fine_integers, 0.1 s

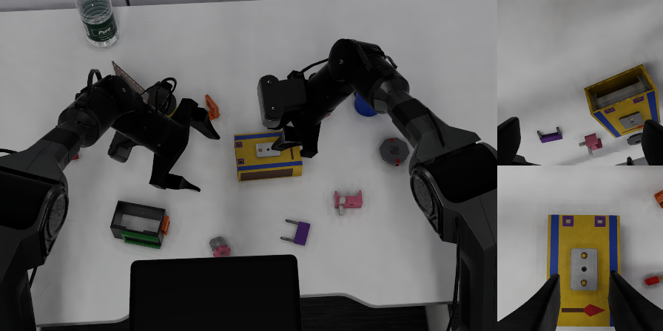R 385 -59 90, -3 48 -87, 100 7 0, 34. L 349 67 78, -4 -55 -83, 91 -37 20, 85. Camera -193 17 1144, 45 -2 -89, -5 -100 0
38505,-5902,8960,-18617,-19996,-4823,3393,34933,6678,7808,22300,14016,-4731,8496

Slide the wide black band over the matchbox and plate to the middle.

38503,-5901,8958,-18617,-19995,-4823,3304,33753,8058,7846,24242,11986,-3515,8544
